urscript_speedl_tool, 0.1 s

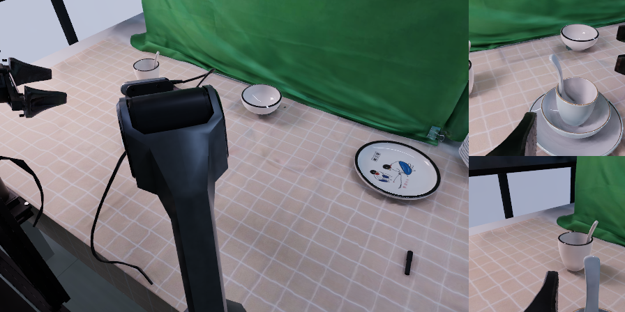R -174 420 639, -30 2 95, 95 1 30, 79. L -354 377 597, 79 30 54, 57 0 -82, 95. Camera 604, 0 69 73, 100 0 0

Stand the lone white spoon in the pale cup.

speedl(in_tool([-0.002, -0.001, 0.004, 0.00, 0.00, 0.00]), a=5) # right
rq_move(48) # right
speedl(in_tool([0.000, 0.000, 0.000, 0.00, 0.00, 0.00]), a=5) # left
rq_move(8) # left
